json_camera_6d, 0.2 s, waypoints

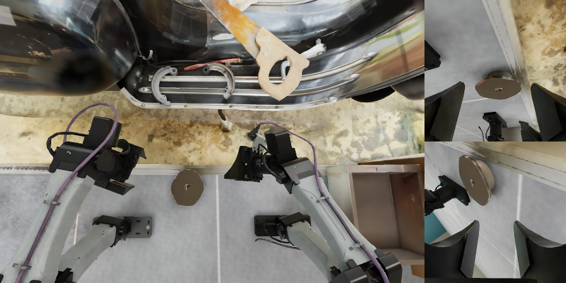R 67 111 710, -73 8 68, 68 22 70, 46. L -237 91 674, -4 19 98, 34 -92 19, 87. Camera 824, 4 -19 -98
{"right": {"position": [0.067, 0.111, 0.710], "rotation": [0.095, -0.972, 0.213, 0.680, 0.220, 0.699], "gripper": 0.046}, "left": {"position": [-0.237, 0.091, 0.674], "rotation": [-0.938, -0.344, 0.029, 0.343, -0.920, 0.189], "gripper": 0.087}}

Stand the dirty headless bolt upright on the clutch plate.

{"right": {"position": [0.110, 0.126, 0.716], "rotation": [0.151, -0.958, 0.245, 0.813, 0.261, 0.520], "gripper": 0.047}, "left": {"position": [-0.237, 0.091, 0.674], "rotation": [-0.938, -0.344, 0.029, 0.343, -0.920, 0.188], "gripper": 0.087}}
